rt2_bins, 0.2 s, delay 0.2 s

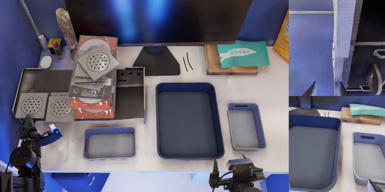R 244 -299 123, 96 -4 -26, -3 -100 6, 88. L 456 359 134, 99 16 -3, -3 0 -100, 26. Camera -7 3 1005, 51 -5 -86, -11 -99 0

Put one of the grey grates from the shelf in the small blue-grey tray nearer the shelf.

0 128 128 128 128 128 128 0 128 128 128 128 129 130 255
